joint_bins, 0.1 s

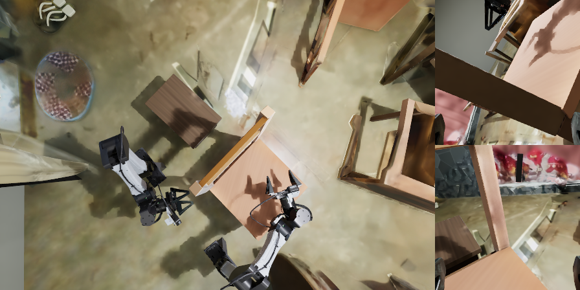R joints 6 106 70 23 -60 -7, 465 -115 586, 40 91 -11, 91 -41 -8, 98. L joints -107 64 20 25 -82 37, 96 56 542, 91 -42 -5, -28 -50 -82, 97. Camera 289 88 1667, 5 6 -100, 77 -63 0

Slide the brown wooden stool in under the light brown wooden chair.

128 129 128 128 127 128 254 133 114 122 121 130 120 255
